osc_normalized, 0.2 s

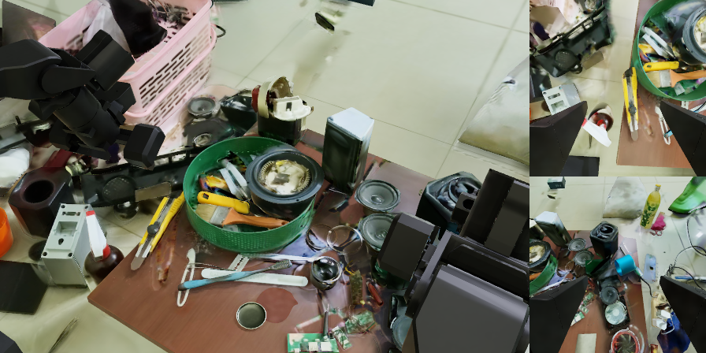R 350 -313 275, 75 0 -66, 0 -100 0, 85. L 361 239 148, 36 -7 -93, 15 -98 13, 86. Camera -63 -294 769, 59 37 -72, 53 -85 0

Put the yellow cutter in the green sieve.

[0.000, 0.000, 0.000, 0.000, 0.000, 0.000, -0.98, -0.109, -0.178, -0.308, 0.027, 0.316, 0.088, -1.00]
